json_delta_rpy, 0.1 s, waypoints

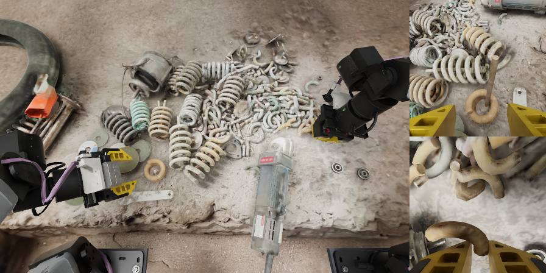R 298 -227 63, 2 14 -99, -16 -98 -14, 13. L 186 237 125, 37 -79 -49, -93 -26 -27, 44. Camera 40 77 582, 45 0 -89, 0 -100 0

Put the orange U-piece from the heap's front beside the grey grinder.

{"right": {"position": {"x": -52.1, "y": -7.8, "z": 0.1}, "rotation": {"roll": 1.0, "pitch": -4.5, "yaw": 5.0}, "grip": 0.00}, "left": {"position": {"x": 0.1, "y": 0.1, "z": -0.8}, "rotation": {"roll": 0.7, "pitch": 0.4, "yaw": 0.3}}}
